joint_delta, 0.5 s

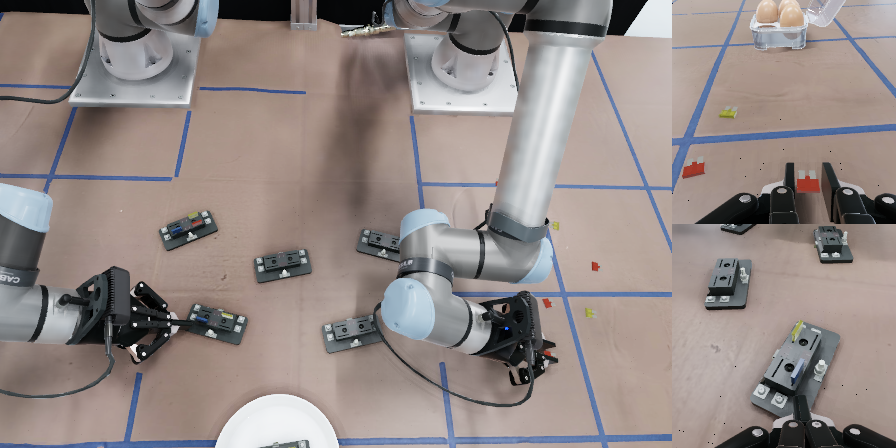R joints 78 -51 95 -110 -48 -123, 617 -187 20, -15 72 -68, 98 20 0, 0. L joints -95 -138 -94 -38 150 270, 663 413 22, 7 87 -50, 100 -9 -1, 22. Camera 871 14 798, -50 6 -86, 2 100 6

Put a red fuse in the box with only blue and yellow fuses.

R500500500500500500501 L500493507489500487499
